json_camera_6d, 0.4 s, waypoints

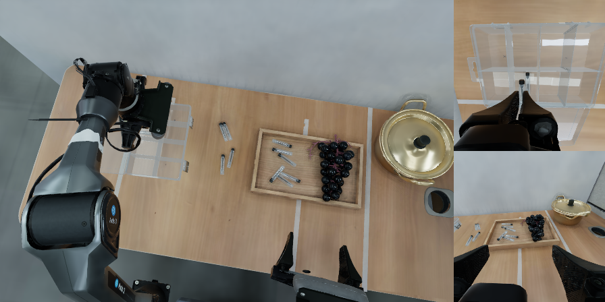R 174 183 591, 20 -76 62, 97 24 -2, 99. L -198 -66 735, 1 25 97, -11 96 -25, 8. Camera 750, 0 -27 -96
{"right": {"position": [0.174, 0.183, 0.591], "rotation": [0.136, -0.605, -0.785, 0.971, 0.238, -0.016], "gripper": 0.099}, "left": {"position": [-0.198, -0.066, 0.735], "rotation": [0.993, 0.109, -0.034, -0.114, 0.963, -0.246], "gripper": 0.008}}

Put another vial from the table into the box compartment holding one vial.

{"right": {"position": [0.174, 0.183, 0.591], "rotation": [0.136, -0.605, -0.785, 0.971, 0.238, -0.016], "gripper": 0.099}, "left": {"position": [-0.198, -0.057, 0.762], "rotation": [0.994, 0.108, -0.031, -0.113, 0.960, -0.257], "gripper": 0.002}}
